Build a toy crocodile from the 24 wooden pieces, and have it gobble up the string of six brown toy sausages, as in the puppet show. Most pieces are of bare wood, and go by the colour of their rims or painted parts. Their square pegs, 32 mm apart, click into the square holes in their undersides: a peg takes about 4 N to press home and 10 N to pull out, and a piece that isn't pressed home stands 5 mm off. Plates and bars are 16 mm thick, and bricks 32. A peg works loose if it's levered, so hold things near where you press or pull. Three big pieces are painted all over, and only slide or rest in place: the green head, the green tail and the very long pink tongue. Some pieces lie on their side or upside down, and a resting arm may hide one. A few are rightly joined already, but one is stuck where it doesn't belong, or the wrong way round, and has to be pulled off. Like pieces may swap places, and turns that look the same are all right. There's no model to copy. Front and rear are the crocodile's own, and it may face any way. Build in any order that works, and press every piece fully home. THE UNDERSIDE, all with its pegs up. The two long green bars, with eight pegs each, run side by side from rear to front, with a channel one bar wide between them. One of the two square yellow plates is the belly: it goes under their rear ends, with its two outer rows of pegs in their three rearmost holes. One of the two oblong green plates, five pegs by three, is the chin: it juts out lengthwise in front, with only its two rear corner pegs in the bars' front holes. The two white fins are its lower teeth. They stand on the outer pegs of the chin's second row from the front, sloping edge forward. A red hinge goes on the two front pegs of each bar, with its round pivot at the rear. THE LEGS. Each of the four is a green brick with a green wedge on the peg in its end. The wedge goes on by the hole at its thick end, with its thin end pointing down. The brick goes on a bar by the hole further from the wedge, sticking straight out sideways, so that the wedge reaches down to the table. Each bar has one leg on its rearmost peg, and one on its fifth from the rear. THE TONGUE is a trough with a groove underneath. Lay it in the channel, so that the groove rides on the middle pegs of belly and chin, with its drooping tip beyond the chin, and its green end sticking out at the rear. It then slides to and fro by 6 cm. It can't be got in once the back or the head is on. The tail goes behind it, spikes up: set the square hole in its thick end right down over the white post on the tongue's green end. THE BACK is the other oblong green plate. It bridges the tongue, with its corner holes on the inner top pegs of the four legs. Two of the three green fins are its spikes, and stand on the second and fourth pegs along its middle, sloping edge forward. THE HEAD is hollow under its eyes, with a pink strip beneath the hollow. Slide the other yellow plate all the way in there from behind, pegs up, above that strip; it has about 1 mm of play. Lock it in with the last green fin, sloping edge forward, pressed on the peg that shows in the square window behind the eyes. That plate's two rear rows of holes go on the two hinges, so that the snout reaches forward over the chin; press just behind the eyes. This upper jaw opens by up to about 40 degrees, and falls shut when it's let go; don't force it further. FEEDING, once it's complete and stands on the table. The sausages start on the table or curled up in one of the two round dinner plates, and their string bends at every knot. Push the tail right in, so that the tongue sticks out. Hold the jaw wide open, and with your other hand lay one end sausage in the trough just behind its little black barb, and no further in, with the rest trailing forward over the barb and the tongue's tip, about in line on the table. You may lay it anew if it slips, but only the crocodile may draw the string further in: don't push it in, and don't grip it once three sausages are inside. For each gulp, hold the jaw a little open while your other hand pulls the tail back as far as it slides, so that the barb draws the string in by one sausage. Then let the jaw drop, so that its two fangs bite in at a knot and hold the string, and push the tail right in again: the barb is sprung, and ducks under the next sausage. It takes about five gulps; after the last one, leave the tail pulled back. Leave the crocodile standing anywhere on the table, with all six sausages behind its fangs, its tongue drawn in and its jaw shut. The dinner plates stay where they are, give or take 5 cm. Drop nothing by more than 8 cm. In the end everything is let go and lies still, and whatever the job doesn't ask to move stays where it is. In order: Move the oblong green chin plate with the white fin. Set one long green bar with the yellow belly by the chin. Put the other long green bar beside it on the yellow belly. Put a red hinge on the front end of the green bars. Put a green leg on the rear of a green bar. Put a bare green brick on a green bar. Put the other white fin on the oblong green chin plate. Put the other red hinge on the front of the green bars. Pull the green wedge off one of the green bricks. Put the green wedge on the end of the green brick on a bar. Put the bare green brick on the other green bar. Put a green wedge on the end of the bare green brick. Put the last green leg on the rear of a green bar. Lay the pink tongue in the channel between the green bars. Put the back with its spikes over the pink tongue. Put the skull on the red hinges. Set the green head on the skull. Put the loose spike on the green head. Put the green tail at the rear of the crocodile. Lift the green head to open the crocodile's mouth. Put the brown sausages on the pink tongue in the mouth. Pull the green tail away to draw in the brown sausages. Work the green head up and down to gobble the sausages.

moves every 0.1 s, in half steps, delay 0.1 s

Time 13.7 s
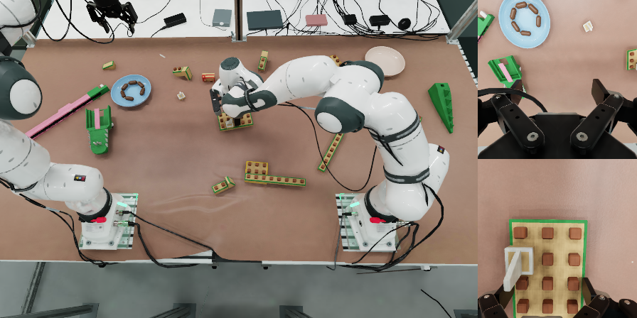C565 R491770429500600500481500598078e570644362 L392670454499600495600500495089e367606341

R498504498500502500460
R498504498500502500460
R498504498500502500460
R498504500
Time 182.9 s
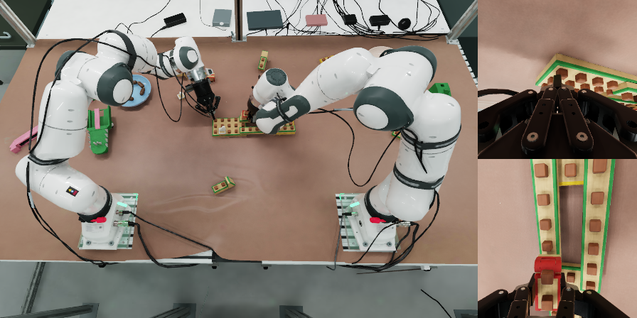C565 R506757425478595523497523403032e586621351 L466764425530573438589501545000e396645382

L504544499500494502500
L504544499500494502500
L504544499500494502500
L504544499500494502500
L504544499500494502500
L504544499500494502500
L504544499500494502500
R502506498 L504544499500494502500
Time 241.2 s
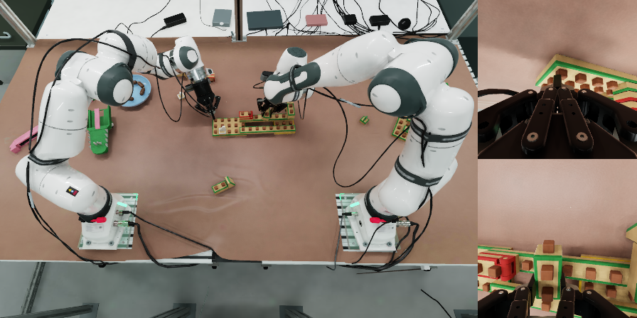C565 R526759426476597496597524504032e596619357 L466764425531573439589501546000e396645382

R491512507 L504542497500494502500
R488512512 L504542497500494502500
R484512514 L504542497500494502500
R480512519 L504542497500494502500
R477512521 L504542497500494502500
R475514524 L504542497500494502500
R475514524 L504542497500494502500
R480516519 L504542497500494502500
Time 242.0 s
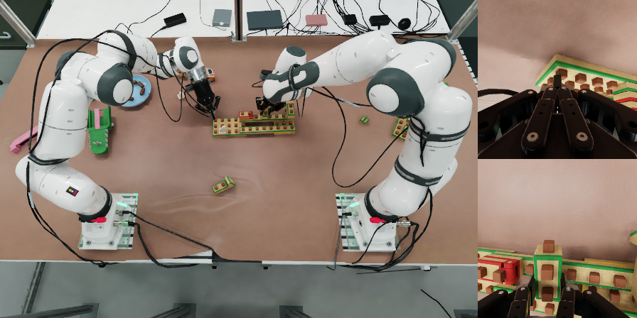C565 R525759428476597497597524505032e595620358 L466764425531573439589501546000e396645382

R482512515 L504542497500494502500
R482512515493498491490 L504542497500494502500
R484512514488498484490 L504542497500494502500
R484512512480496477490 L504542497500494502500
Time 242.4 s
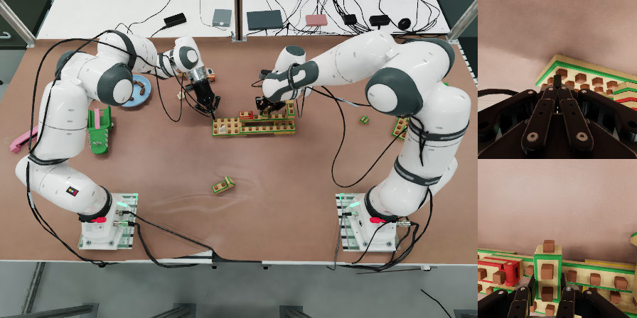C565 R524759428477597494597524505032e594621359 L466764425531573439589501546000e396645382

R484512512480496471490 L504542497500494502500
R485512510479498469490 L504542497500494502500
R487512510479498467490 L504542497500494502500
R489512508479498467490 L504542497500494502500
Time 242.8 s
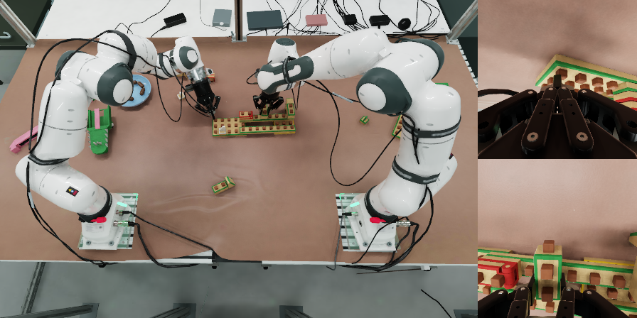C565 R524759428487597482599514505032e591625363 L466764425531573439589501546000e396645382

R489512508479498465490 L504542497500494502500
R491512507486500472490 L504542497500494502500
R491512507493500479490 L504542497500494502500
R493510505500500484490 L504542497500494502500
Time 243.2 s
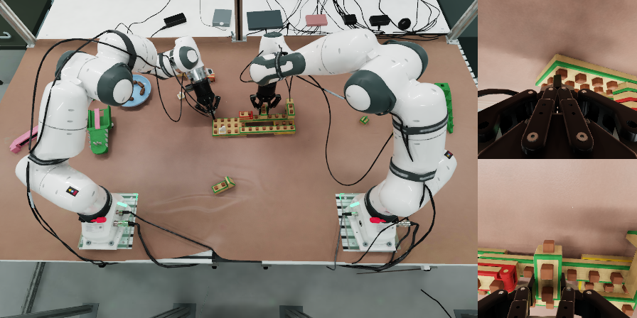C565 R524760429496596472600506504032e588630366 L466764425531573439589501546000e396645382

R493508505504500485490 L504542497500494502500
R493508505504500487490 L504542497500494502500
R493508505504500487490 L504542497500494502500
R493508505504500487490 L504542497500494502500
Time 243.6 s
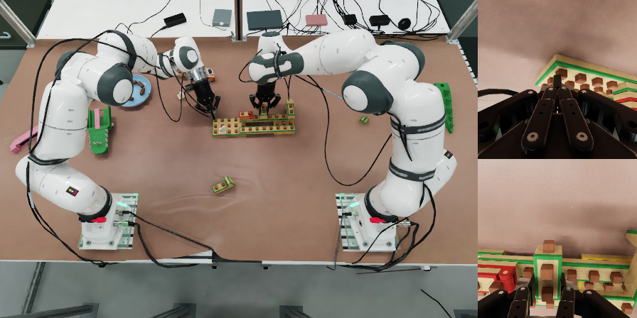C565 R524760429497596472600505504032e587631367 L466764425531573439589501546000e396645382

R493508505504500487490 L504542497500494502500
R498514502505500489490 L504542497500494502500
R504518499505500489490 L504542497500494502500
R506526499505500491490 L504542497500494502500
R508534499505500493490 L504542497500494502500
R508538499501500490490 L504542497500494502500
R510544497498500486490 L504542497500494502500
R510548497502500484490 L504542497500494502500
R510554497503500479490 L504542497500494502500
R511558494508500483490 L504542497500494502500
R513560494510498486490 L504542497500494502500
R513560494507498489490 L504542497500494502500
R514560496503498493490 L504542497500494502500
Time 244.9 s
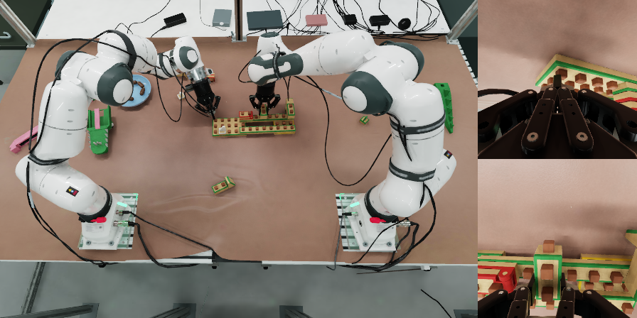C565 R524760428497596472600504504032e587632367 L466764425531573439589501546000e396645382

R514560496503498490490 L504542497500494502500
R514560496502498488490 L504542497500494502500
R508536499503500490490 L504542497500494502500
R502512502503500492490 L504542497500494502500
R502510502503500492514 L504542497500494502500
R502508502503500492512 L504542497500494502500
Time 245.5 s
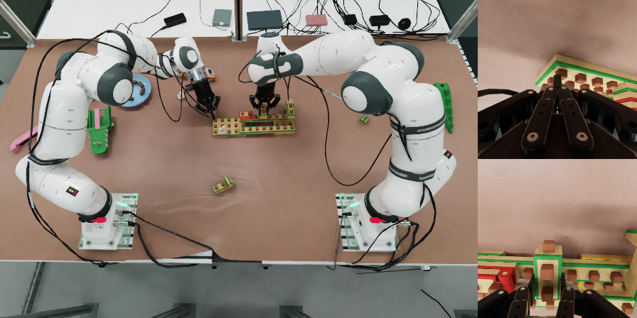C565 R524760428497596472600504504032e587632367 L466764425531573439589501546000e396645382

R501496504503500492512 L504542497500494502500
R501484508503500492506 L504542497500494502500
R502458516505500491500 L504542497500494502500
R505434520505500491500 L504542497500494502500
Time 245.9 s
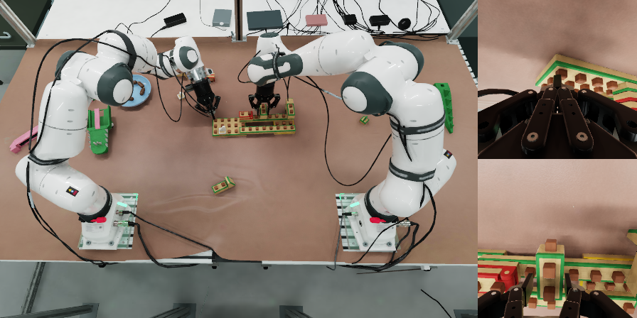C565 R522759429497596473600504504044e587631366 L466764425531573439589501546000e396645382

R510408515519500491540 L504542497500494502500
R516388510531500492540 L504542497500494502500
R517380504545502490540 L504542497500494502500
R523380491551502489531 L504542497500494502500
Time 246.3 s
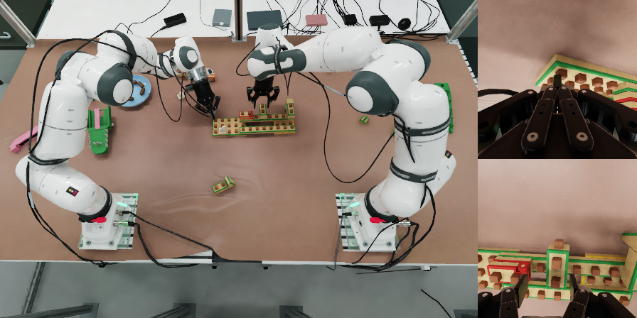C565 R520747433496598483600505506069e589626361 L466764425531573439589501546000e396645382

R528416484539504490519 L504542497500494502500
R532450483525504490506 L504542497500494502500
R535480493513504490500 L504542497500494502500
R535498507509504491500 L504542497500494502500
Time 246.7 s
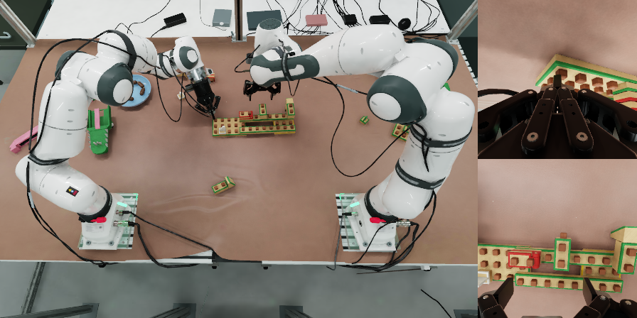C565 R520736429496600496600505507088e594618352 L466764425531573439589501546000e396645382

R530502512509504491500 L504542497500494502500
R524500513509504491500 L504542497500494502500
R517496508507502491500 L504542497500494502500
R508492501505502495500 L504542497500494502500
